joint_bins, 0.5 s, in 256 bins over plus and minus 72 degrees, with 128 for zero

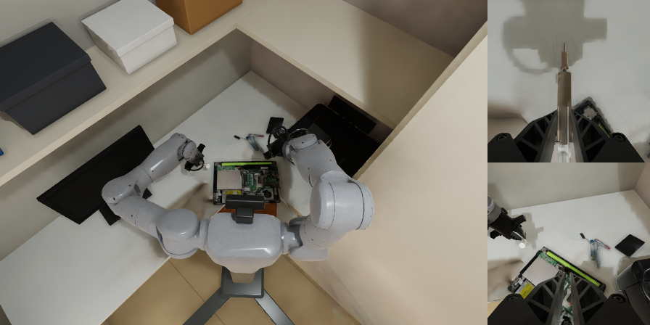R joints -88 88 91 -133 154 1 27, 380 -82 371, 52 44 -73, 61 -79 -4, 4. L joints 28 -29 -13 -98 -169 -5 66, 434 227 91, 18 -16 -97, 85 -48 23, 13. Camera -196 -3 1317, 47 2 -88, 4 -100 0

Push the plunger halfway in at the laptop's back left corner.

80 139 150 133 140 88 103 8 149 125 106 128 116 129 120 0
